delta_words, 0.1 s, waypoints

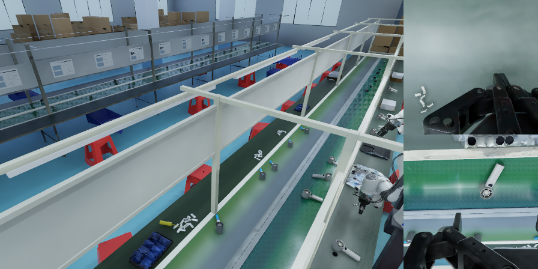R 1542 1057 1830, -36 89 27, -64 -2 -77, 88. L 1194 1400 1279, 10 100 -1, -65 6 -76, 3. Camera 1449, 0 49 87, 100 0 0

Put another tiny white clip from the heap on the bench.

L left 15 down 2 near 73 ccw 1 close 3
